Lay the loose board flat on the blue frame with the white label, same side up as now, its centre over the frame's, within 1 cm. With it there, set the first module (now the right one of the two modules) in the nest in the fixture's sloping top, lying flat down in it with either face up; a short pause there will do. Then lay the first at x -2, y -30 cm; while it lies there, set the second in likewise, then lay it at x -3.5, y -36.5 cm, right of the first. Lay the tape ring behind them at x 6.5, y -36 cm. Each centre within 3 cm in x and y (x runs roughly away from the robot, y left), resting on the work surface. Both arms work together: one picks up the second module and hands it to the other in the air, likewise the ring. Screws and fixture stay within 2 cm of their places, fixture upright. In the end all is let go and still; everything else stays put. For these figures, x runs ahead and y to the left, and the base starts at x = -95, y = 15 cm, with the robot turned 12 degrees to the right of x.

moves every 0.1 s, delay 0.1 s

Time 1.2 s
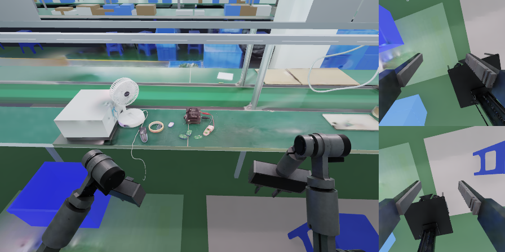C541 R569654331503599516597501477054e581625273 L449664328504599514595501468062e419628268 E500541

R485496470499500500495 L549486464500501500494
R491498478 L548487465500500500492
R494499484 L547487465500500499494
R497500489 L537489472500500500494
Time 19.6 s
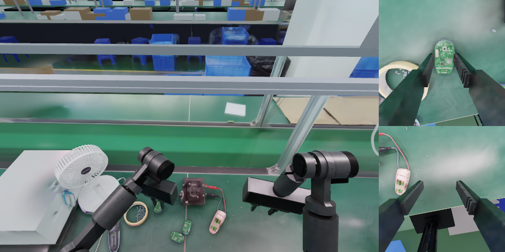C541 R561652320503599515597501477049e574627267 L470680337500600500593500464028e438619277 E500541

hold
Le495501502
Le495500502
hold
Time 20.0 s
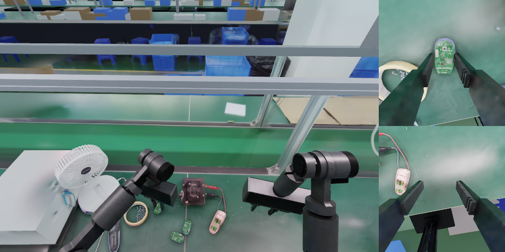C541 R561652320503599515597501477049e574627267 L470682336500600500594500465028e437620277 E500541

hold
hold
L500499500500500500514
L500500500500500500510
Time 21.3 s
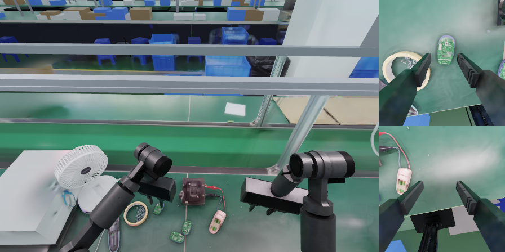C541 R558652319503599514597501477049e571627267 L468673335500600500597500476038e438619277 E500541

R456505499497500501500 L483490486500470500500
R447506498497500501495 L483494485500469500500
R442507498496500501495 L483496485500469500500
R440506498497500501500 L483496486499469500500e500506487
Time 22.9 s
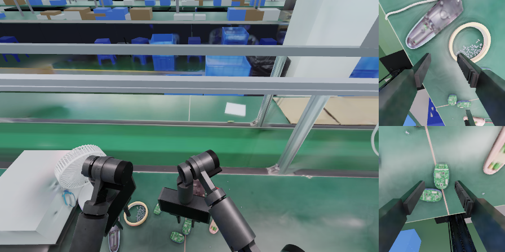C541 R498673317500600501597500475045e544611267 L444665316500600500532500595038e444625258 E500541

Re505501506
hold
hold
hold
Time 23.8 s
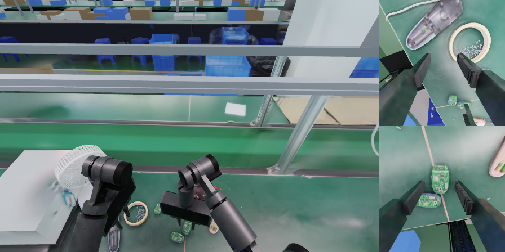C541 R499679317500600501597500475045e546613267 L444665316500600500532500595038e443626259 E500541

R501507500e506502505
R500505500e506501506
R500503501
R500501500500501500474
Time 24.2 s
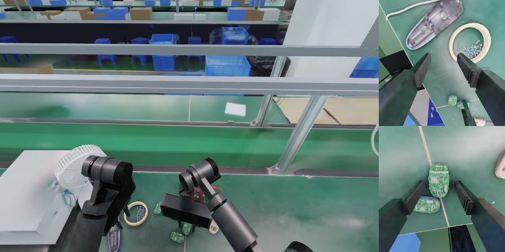C541 R499682317500600500597500475045e548614268 L444665316500600500532500595038e443626259 E500541

R500500500500501500474
R500500500500500500485
R500499500500500500491
R500500500500500500491
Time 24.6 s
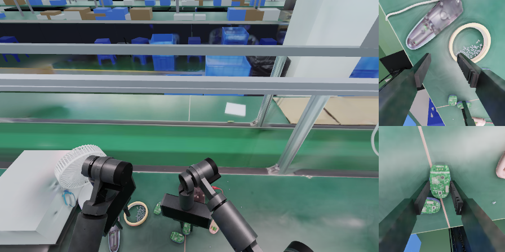C541 R499682317500600500597500474029e548614268 L444665316500600500532500595038e443626259 E500541

R500500500500500500491
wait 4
R500492500
R500484500
R500472503501499500490
R501463505502498500490
R503467518510493499490
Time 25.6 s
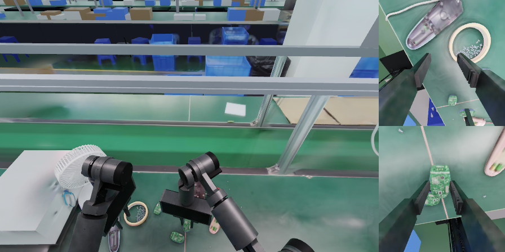C541 R499674318500600501597500475029e548613269 L444665316500600500532500595038e443626259 E500541

R505474531518487497490
R507483537521485497490e518511506
R508489540522485498490e525515506
R508496532516489498490
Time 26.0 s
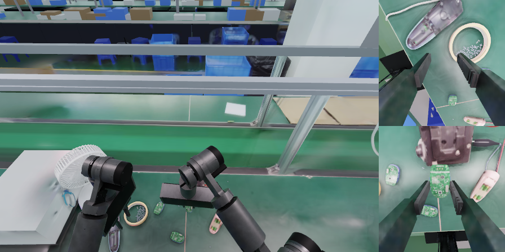C541 R501663331500596528600502494029e551615271 L444665316500600500532500595038e443626259 E500541

R507502524509494498490
R506504517504497499490
R505505512
R503505508
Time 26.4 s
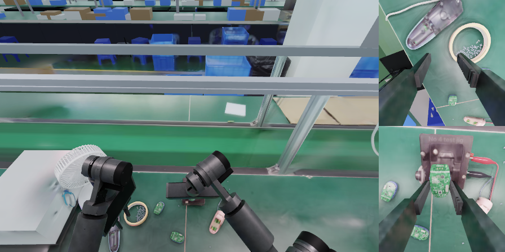C541 R503664341499592540600500503029e557619273 L444665316500600500532500595038e443626259 E500541

R502504506
R501502503
hold
hold
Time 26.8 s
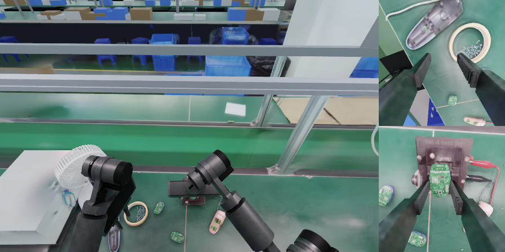C541 R504665343499592540600500503029e558618274 L444665316500600500532500595038e443626259 E500541

hold
R501501504500501501490
R502503508
R503503507500502500490
R502502505
R501501503
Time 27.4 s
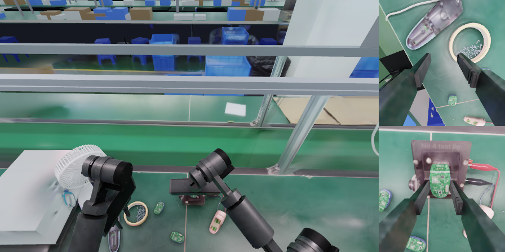C541 R505667345499592540600500501029e558618274 L444665316500600500532500595038e443626259 E500541

hold
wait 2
R499500501
R500501503
R501501503
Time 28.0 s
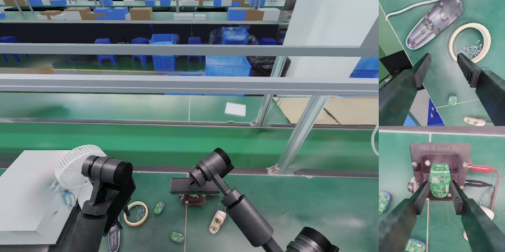C541 R505667346499592540600500501029e558618275 L444665316500600500532500595038e443626259 E500541

R500502502
R500503502
R500503501
hold
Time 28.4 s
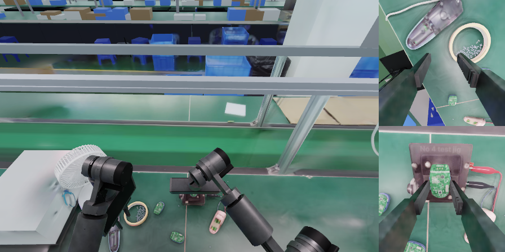C541 R505668347499592540600501501029e558618275 L444665316500600500532500595038e443626259 E500541

hold
hold
hold
R500499500500500501514
R500500500500500501510
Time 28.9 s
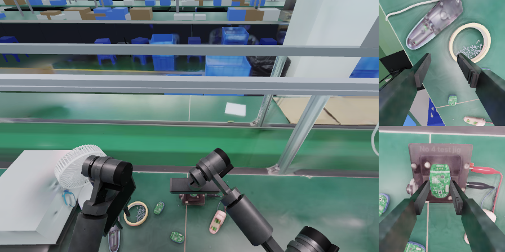C541 R505668347499592540600501501032e558618275 L444665316500600500532500595038e443626259 E500541

hold
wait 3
R500500501
R500501501
hold
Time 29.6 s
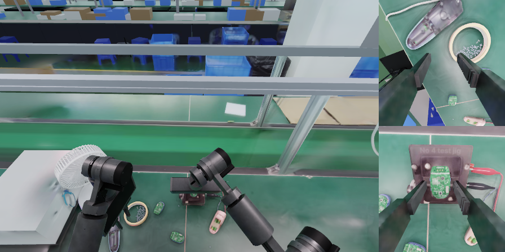C541 R505668348498592540600501501039e559618275 L444665316500600500532500595038e443626259 E500541

hold
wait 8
R500499500500500500480
R500499500500500500480
R499500500500500500489
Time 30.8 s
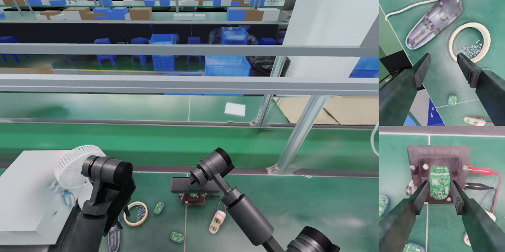C541 R505668348498592540600501501030e559618275 L444665316500600500532500595038e443626259 E500541

R500500500500500500490
R499499500500500500490
R500500500500500500490
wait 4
R500491497
R501484493
R519489490496498499490
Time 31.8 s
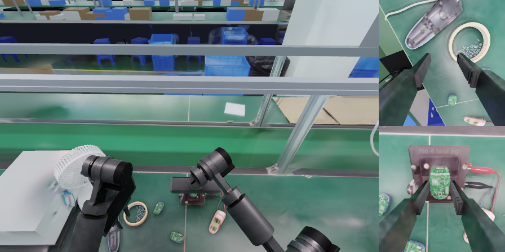C541 R505666347498592540600501501029e560618275 L444665316500600500532500595038e443626259 E500541

R536495490491496499490
R550501489488496499490 Le491503502
R558505488486495498490 Le490504503
R561507489486494498490 L508501498499500498500
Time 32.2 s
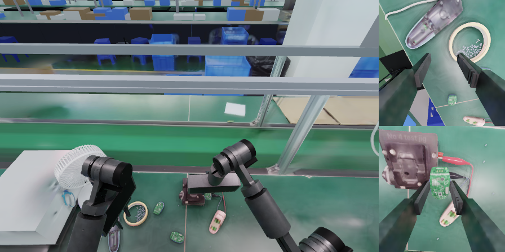C541 R522665342498597526600500508029e568620278 L445665316500600500532500595038e442626259 E500541

R561506490486494498490 L517502497498500495500
R557511490487495498490 L530503496497500491500
R551516490489496499490 L540504494496500489500
R537521493493498499490 L549505492495500486500e506497496
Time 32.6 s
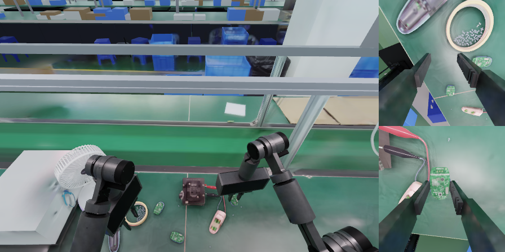C541 R547669338499600506599500517029e582622282 L454666315510599497532500595038e445625259 E500541

R525524495496499499490 L555507491495500484500e504499496
R516520496 L552506491495501486500
R510516498 L549505491495500487500
R506512498 L536506494496500490500
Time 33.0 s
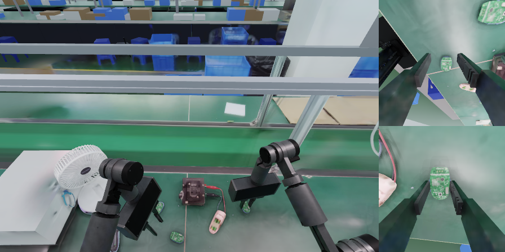C541 R557678336500600500598500519029e589624279 L477669312531595490532499595038e449623256 E500541

R504508499 L524507495497500493500e486508501
R502505500 L513508497498500496500e479511502
R502504499 L504509497
R501502499 L502507498
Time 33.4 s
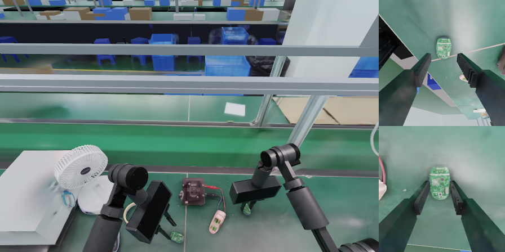C541 R558682336500600500598500519029e590625278 L486672310540591487532499595038e447624255 E500541

L500506498e485507502
L500503498e486507502
L499501498
hold
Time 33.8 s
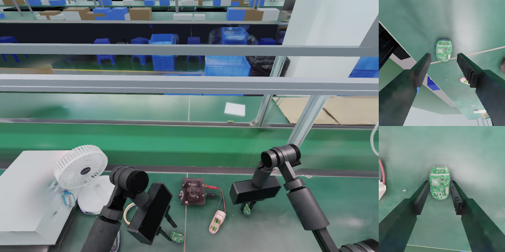C541 R558682336500600501598500519029e590626278 L486675310540591487532500595038e444626256 E500541

hold
hold
hold
hold
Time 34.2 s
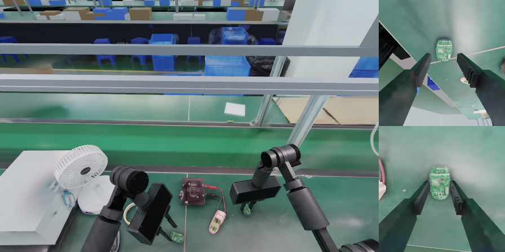C541 R558682336500600501598500519029e590626278 L487675310540591487532500595038e444626256 E500541

hold
hold
hold
hold
R500499500500500500514 L500506500
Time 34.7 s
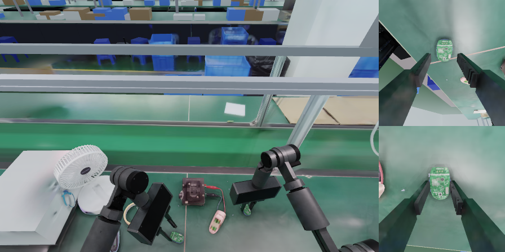C541 R558682335500600500598500519029e590626278 L487675310540591486532500595038e443626256 E500541

R500499500500500500513 L500513501
R500490500500501500506 L500513501
R500480500 L500512500e488505500
R494472498500510501500 L500509500e488505501
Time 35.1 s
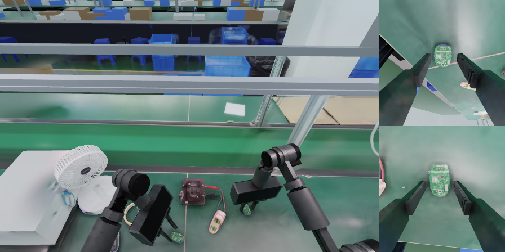C541 R559680335501600500598499518041e590625278 L487679310540591487532500595038e442627255 E500541

R489467495499519501500 L499507500
R485475492498525501500 L500504500
R482484491498530502500 L500503500
R481489490498531502500 L500502500500500499482
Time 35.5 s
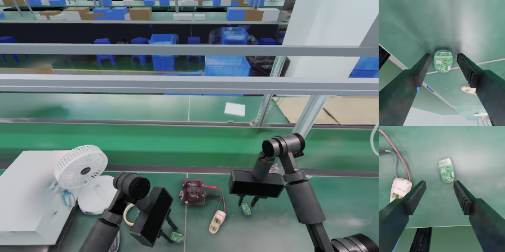C541 R554668333499600498599501485041e583623280 L487682311540591487532500595038e439628256 E500541

R481492489498531502500 L499500500500500499482
R481493489498531502500 L499500500500500500491
R481493490498531502500 L500500500500500500492e493501503
R482492490498531502500 L500499500500500500492e493502503
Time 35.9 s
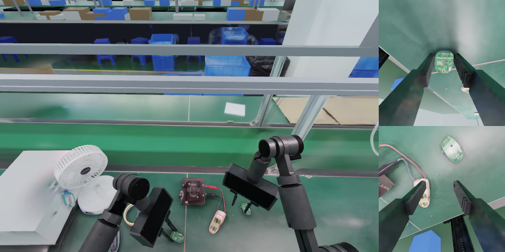C541 R546665328494600497580503440041e573623276 L487682310541590487532500595028e439628255 E500541

R482492490498530502500 L499500500500501500492
R485494491498525502500
R487495493499520502500
R491496495499514501500
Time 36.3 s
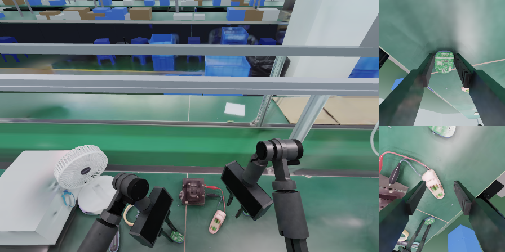C541 R539662324490599498548503412041e565622271 L487682310541590487533499595028e437629256 E500541

R494497496499509501500
R497498499500505500500
hold
hold
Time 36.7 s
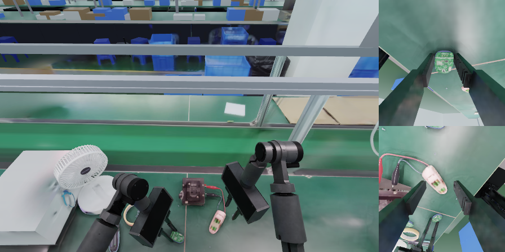C541 R537661323489599498537502407041e561622269 L487682310541590486533499594028e437629256 E500541

hold
L500491500
L501482501500499501490
R490500498499504501500 L511476507501492503490
R481500497499508501500 L519474512501486505490
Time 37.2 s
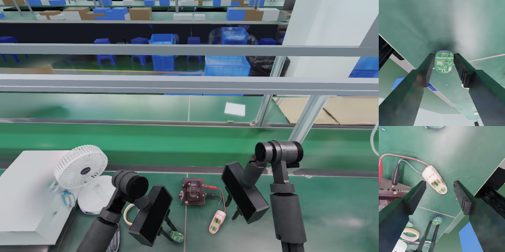C541 R536661323489599498535502406041e560621268 L487678311539591487530501595028e439628257 E500541

R465500495499514501500 L524482515501484506490
R453501494499520501500 L527489516502483506490e515490507
R456501494499517501500 L521493512502486505490e506494508
R464501494499513501500 L513495509501491504490
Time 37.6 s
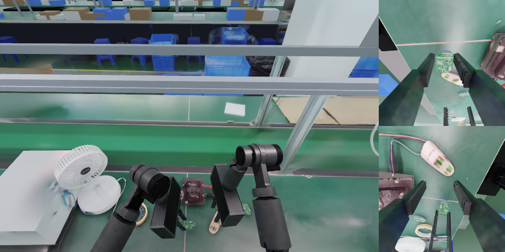C541 R521662321487599500512501401041e551618264 L497671317533594498506500600028e447623259 E500541

R475504497500508501500 L509497507500493502490
R484507499e501500500 L507497505501495501490
R491507499e506503504 L503498502e491502510
R495506499 Le486504512
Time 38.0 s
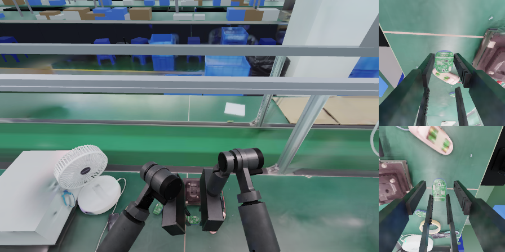C541 R511664319486599500502501400041e547616261 L501670319530595502496500600028e449622260 E500541

R498503500
hold
hold
hold
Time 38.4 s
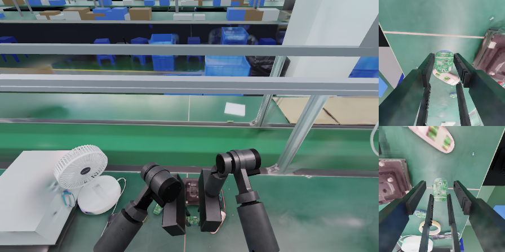C541 R510665319486599501502501400041e547616261 L501670319529596502496500600028e446623262 E500541

R495504500500501500500
R491508501
R492509500
R495509500
R496507500e507503504
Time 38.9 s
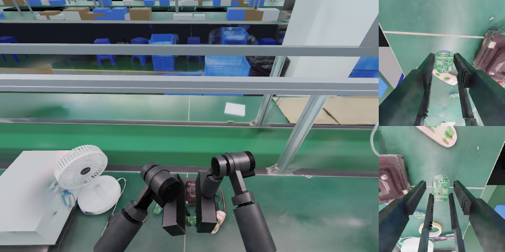C541 R507668320486599501501501400041e547616261 L501670319529596502496500600028e446623262 E500541

R497505500e508504506
R499504500
R499503500
R500502500500500499478
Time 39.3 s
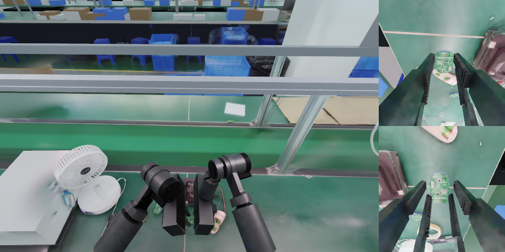C541 R506671319486599501501501400041e549617262 L501670319529596502496500600028e446623262 E500541

R500500500500500499478
R500499500500500500488
R500500500500500500491
R500500500500500500491
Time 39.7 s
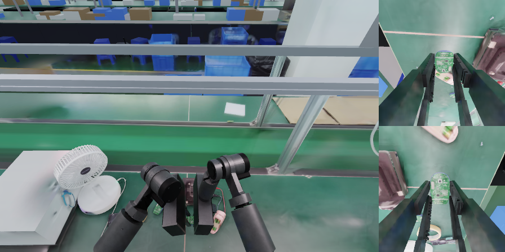C541 R506671319486599501501501400029e549617262 L501670319529596502496500600028e446623262 E500541

R500499500500500500491
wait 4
L500500500500500500514
L500500500500500500512
L500500500499500500505
hold
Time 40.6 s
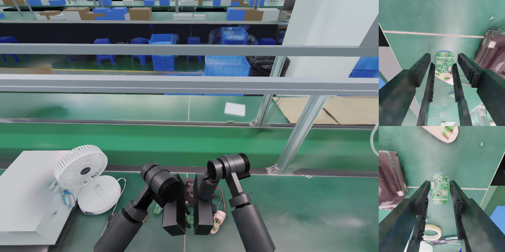C541 R506671319487599501501501400029e549617262 L501670319530595502496500600040e446623262 E500541

hold
hold
L494497500
L487493500
L478490500501502501500
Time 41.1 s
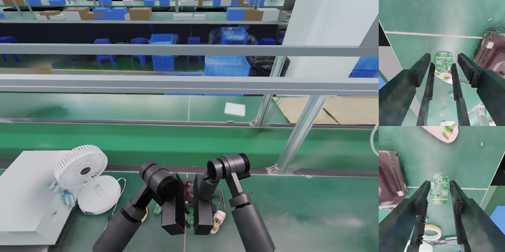C541 R506671319487599501501501400029e549617262 L499669319530595501496500600040e445623263 E500541

L472488501502504501500e481506508
R504493503 L469492504506514504500e473507513
R509486506501498499490e508500513 L467496507510524506500
R506485511504487496490e509498519 L470499508511526507500
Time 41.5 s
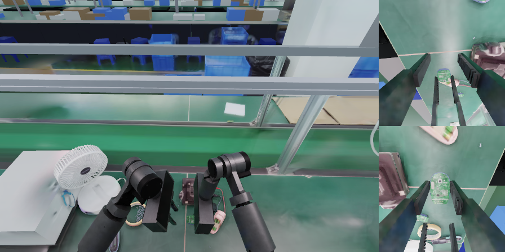C541 R507669320487599501502501400029e549617263 L487665320526596504512493599040e437626266 E500541

R503488514506477493490 L472501508512527507500
R499492514507474492490 L473501508512528507495
R496496514507473492490 L474501508511528508495
R495497513507472492490 L474501509512528508500
